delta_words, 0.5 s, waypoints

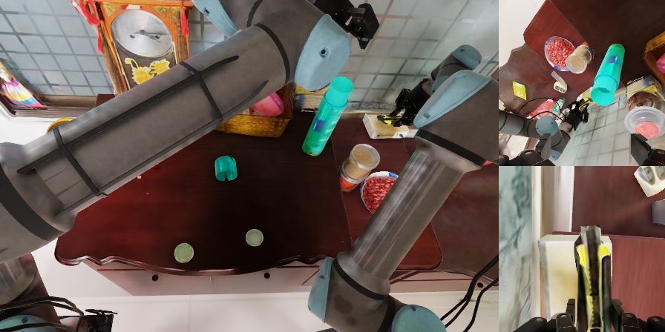R 596 861 731, -18 98 5, 10 7 -99, 41. L 216 393 530, 56 79 24, -69 30 65, 88. Camera 959, 7 86 51, 100 -8 0

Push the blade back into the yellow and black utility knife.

R left 1 down 16 away 6 tipaway 0 close 40 L right 0
